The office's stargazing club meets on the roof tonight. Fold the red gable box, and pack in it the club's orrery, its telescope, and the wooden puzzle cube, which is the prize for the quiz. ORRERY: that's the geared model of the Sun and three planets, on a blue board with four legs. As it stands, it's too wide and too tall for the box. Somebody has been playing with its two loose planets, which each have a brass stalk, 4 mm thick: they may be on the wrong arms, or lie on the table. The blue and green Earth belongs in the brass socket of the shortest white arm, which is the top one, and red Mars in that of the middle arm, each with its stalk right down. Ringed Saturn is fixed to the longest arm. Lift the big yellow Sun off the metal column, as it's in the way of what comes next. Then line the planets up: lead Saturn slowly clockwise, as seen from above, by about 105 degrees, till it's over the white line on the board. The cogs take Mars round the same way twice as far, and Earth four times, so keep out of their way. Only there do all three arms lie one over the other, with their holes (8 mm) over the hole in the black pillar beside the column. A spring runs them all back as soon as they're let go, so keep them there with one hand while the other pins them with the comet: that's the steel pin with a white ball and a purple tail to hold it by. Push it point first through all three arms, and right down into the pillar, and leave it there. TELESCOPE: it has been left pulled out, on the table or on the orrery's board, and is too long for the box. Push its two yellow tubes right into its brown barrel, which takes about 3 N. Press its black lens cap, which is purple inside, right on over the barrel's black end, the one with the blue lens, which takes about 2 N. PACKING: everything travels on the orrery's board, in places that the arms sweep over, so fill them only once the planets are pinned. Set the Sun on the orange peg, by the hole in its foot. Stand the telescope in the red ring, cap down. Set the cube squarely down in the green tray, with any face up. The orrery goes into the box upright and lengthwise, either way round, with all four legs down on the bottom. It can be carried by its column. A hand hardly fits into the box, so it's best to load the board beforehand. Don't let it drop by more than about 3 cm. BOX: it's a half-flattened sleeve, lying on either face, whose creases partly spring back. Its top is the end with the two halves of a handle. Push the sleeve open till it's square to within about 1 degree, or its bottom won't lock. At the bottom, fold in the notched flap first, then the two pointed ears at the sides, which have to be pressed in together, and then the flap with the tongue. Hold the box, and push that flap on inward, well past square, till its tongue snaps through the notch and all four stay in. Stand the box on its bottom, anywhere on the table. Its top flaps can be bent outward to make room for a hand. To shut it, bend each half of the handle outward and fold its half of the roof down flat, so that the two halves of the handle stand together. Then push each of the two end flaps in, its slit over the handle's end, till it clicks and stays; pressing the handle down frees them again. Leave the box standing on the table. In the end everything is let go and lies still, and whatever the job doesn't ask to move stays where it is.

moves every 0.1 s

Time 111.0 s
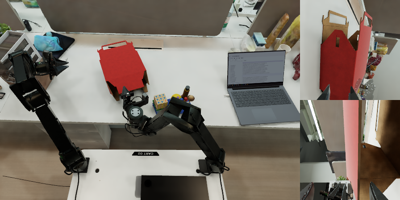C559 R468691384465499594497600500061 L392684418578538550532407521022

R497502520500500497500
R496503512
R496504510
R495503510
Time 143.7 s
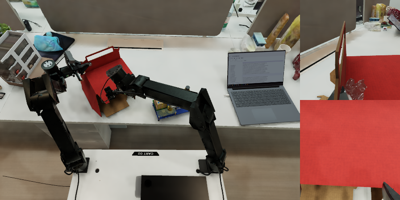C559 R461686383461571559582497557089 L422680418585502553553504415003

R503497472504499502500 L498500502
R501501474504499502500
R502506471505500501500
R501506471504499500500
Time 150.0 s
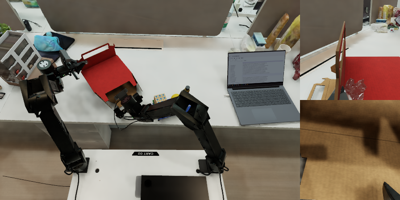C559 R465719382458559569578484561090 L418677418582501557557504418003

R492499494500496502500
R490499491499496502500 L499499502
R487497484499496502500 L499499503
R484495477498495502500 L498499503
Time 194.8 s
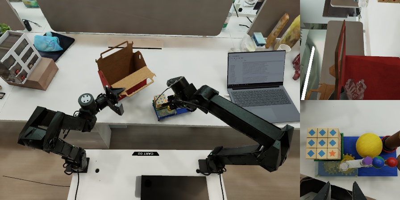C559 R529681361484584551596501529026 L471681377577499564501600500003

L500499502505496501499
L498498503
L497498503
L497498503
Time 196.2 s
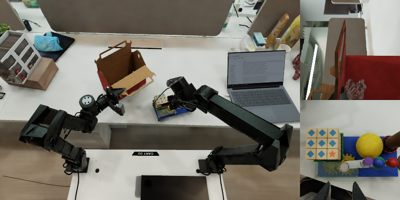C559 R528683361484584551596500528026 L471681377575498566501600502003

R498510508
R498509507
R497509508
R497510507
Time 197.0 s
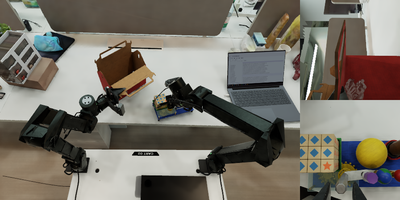C559 R527689366485584551596501528026 L471681377575498566501600502003

R498506504
R498506504
R499504503501499500474
R499501502501499500474
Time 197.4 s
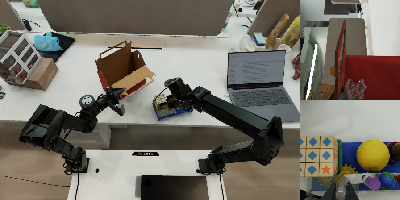C559 R527691367485584551596500528012 L471681377575498566501600502003

R500500501501500500488
R499500501501500500489
R499500501501499500489
R500500501501499500489
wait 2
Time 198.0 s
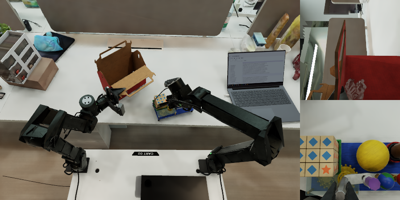C559 R527691367484584552596500528012 L471681377575498566501600502003

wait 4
R500494501
R500488500
R499474499500499500490
R498461499501498500490
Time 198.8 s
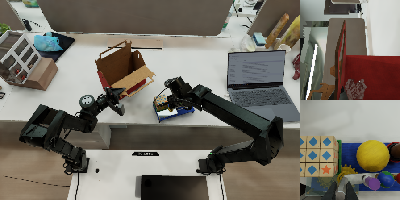C559 R527688365485587548595499530012 L471681377575498566501600502003

R497463504503499502490
R495459506505498503490
R495455504504496502490
R495451503504495502490
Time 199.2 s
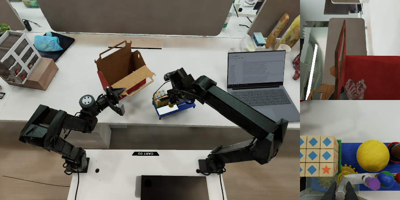C559 R526676365482586547594500535012 L471681377575498566501600502003

R495451504505495502490
R496451502504495502490
R496452501504495501490
R496452501503495502490 L502499499499500499499
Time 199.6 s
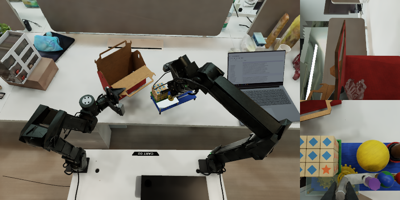C559 R524661365479586546591500542012 L471681377575498566501600502003

R496452501503495502490 L505498498
R496453500503495502490 L506497497498499499499
R494454499504494502490 L514498493499498499499
R491455497504492502490 L522499489499496499499
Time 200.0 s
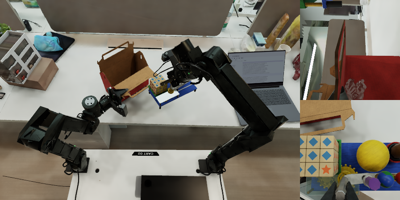C559 R522646365475586545587500550012 L475681375575499566502600499003

R492463497503493502490 L519499491500496500499
R483475494503488502490 L521499491500496500499
R474485490502484502490 L526499488500495500499
R477488492502486503490 L520499491501496500499
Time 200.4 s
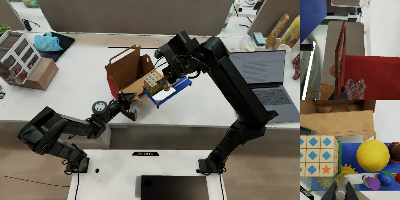C559 R515641363469587539578499563012 L485681369573499568503600498003

R480487496503490505490 L519499491501496500499
R484486500504492504490 L524498487501495500499
R487488504505495503490 L529498479
R490490505504498504490 L527498477
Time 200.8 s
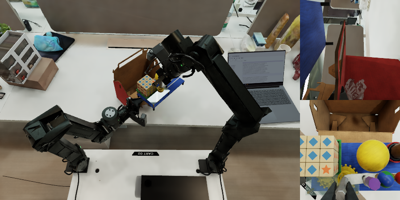C559 R509641362465587535571500570012 L496681363571500570502600498003

R492490507504500504490 L524497478501497500499
R492488508504501505490 L523497478
R493487507504501505490 L514497487
R494487506504501505490 L511498490
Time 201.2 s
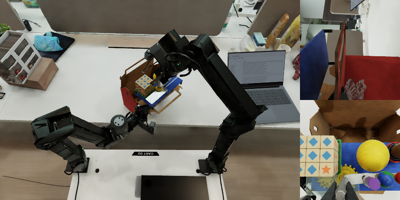C559 R508642364466587535571500570012 L504681355571500571502600498003

R495487506504501505490 L512498489
R495488506504501505490 L513497487
R495487505504501505490 L511497490
R494487505504500505490 L508497492
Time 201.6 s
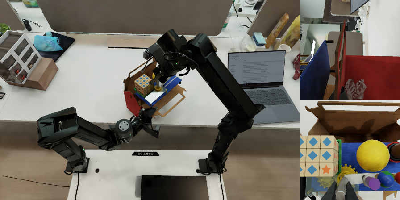C559 R507642365466587535571500570012 L509681350570500571502600499003

R494487505504500505490 L506498494
R495487505504500505490 L506498495
R495487505504501505490 L505498496
R495486505505501505490 L505497495
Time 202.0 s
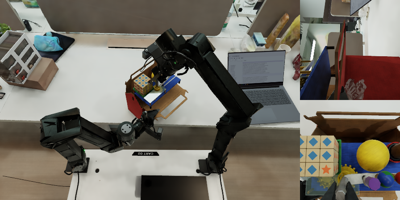C559 R506643366466587535571500571012 L511681348570500572502600499003

R494487506505501505490 L502498498
R493487507505501505490 L499499502
R494487506504501505490 L499499503
R496486504504501505490
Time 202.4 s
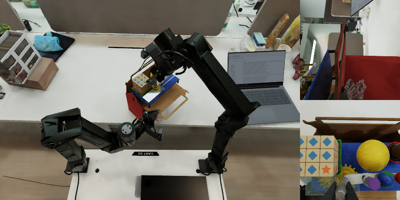C559 R504643367466587535571500571012 L511681347570499572502600499003

R498485503504501505490
R498486502504501505490
R498486502504501505490
R498486502504501505490
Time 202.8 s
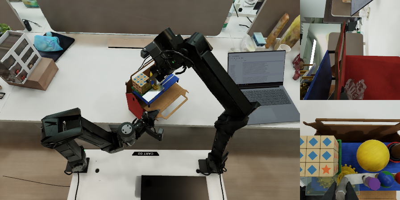C559 R504643367465587535571500571012 L511681348570499572502600499003

R498487501504501504490
R499490501503500503490
R499495500
hold
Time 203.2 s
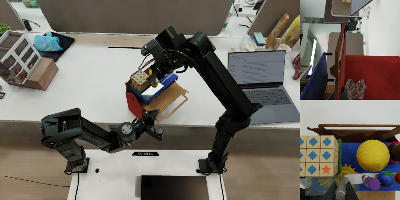C559 R504640367462585538571500570012 L511681348570499572502600500003

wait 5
R498504503
R495508506501501501490
R491513510
R489515512502501501490
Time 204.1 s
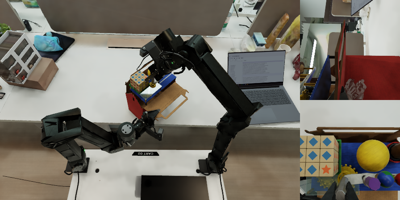C559 R502644369462584539571500570012 L511681348570499572502600500003

R492524510
R495533506
R499521503
R499519504
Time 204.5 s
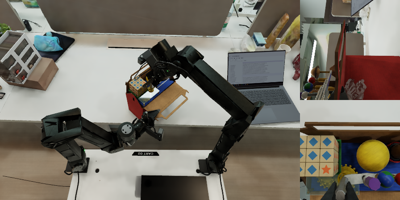C559 R500654370462584539571500570012 L511681348570499572502600500003

R499524504
R499534504
R499537504
R499522503
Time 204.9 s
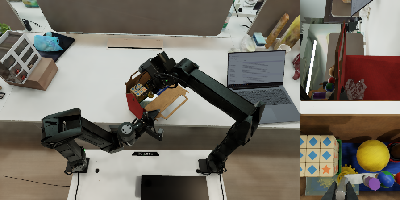C559 R501668370463585538572500570012 L511681348570499572502600500003

R499519504
R498524504502501502490
R499519503
R500519502
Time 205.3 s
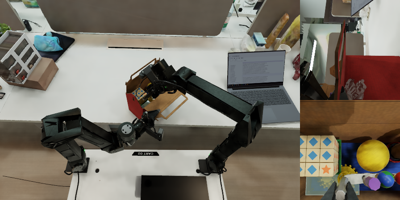C559 R501676371462584539572500570012 L511681348570499572502600500003

R499519503
R499521503
R500516502
R499511503
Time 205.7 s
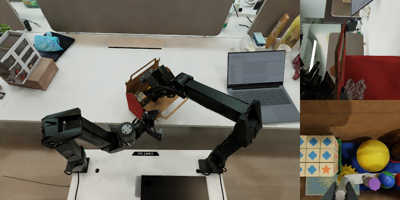C559 R501683371462584540572500569012 L511681348570499572502600500003

R499509503
R499509503
R500509502
R500506502
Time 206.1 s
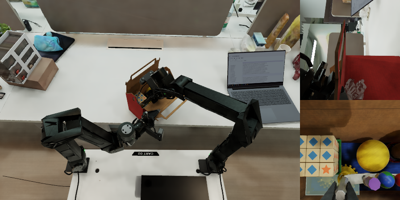C559 R500686371462583540572500569012 L511681348570499572502600500003

R500506502
R500508502
R501510501
R501509500
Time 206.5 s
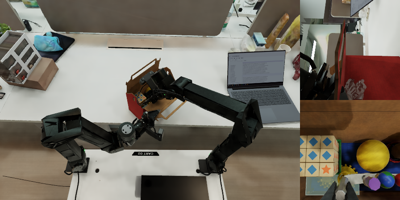C559 R500687372461582541572500569012 L511681347570499571502600499003

R502508499
R502507499
R502507499
R502507499
R502507499
R502507499
R502506499
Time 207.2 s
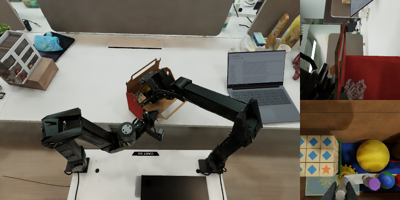C559 R500687372461582542572500569012 L511681347570499571502600499003

R502506498
R502505498
R502505498
R502505498
R502504498
R502504497
R502504497
R502504498
R502503498
R502503498499500499514
R502503498499500499511
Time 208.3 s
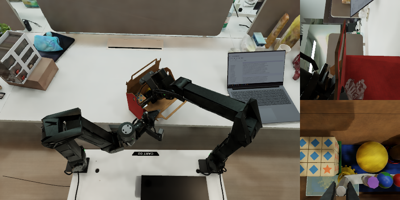C559 R500688373461582542573499569018 L511681347570499571502600499003

R503500497499500499508
R502496494
R505482491
R508468488
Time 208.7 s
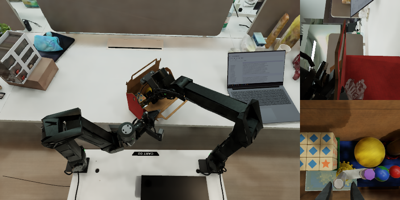C559 R502685371463583541573499569022 L511681347570499571502600499003

R513459492501498501500
R516457496503498503500
R531458502504496505500
R544458508506495507500
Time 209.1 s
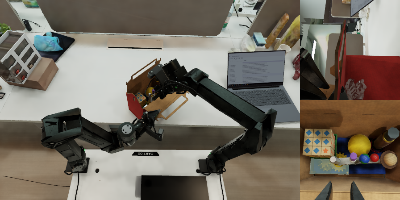C559 R512671370459581541571500570022 L511681347570499571502600499003

R546459511507494508500
R542462511508492508500
R539472519509487510478 L499500500499500499514
R539480529510484512478 L499500500499500499507
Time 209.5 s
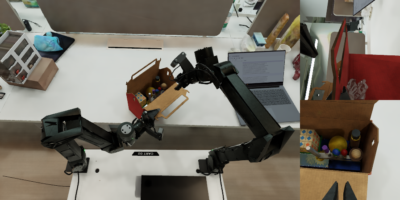C559 R530661378447573543565502576005 L511679348569496573505600501008

R534489536512480513491 L501499500489500492500
R529493539513478513500 L504500498479502486500
R516500537513478514500 L502495501472500480500
R505505532512478514500 L502496501469498479500
